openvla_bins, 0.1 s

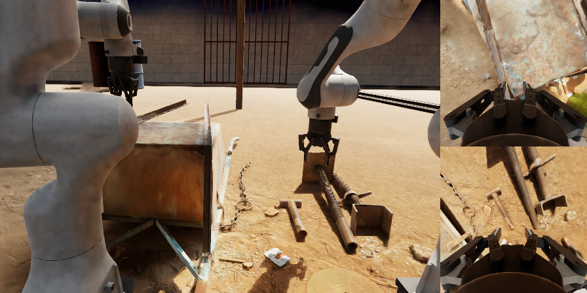R 343 49 1041, 0 96 29, 87 14 -48, 58. L -329 -148 1004, -1 95 32, 84 18 -51, 41. Camera 640, 0 -95 -30

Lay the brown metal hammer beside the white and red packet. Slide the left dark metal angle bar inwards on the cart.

125 136 136 128 119 125 159 126 127 137 128 119 125 122
